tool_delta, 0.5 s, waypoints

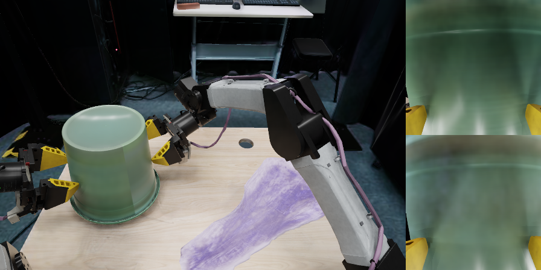R -124 442 486, -81 33 -49, 52 -1 -85, 85. L -282 429 387, 77 40 50, -53 -2 85, 84. Camera 563, 2 63 77, 100 -2 0

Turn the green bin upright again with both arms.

R414517478503486471491 L427494492494487526492
